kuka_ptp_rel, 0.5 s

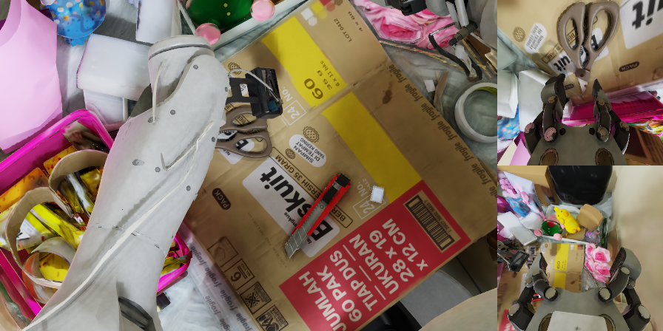R joints -88 -78 93 -127 -77 -2 64, 461 -257 269, 82 8 -57, 12 -99 3, 121. L joints 25 -85 -9 -52 67 -57 -50, 455 47 55, 4 -1 -100, -93 36 -4, 46. Camera 237 99 968, 14 -9 -99, -54 -84 0

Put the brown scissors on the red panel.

L: PTP_REL {A1 0.26, A2 -1.65, A3 2.52, A4 4.69, A5 4.27, A6 0.43, A7 7.03}
L: GRIP(45.7)
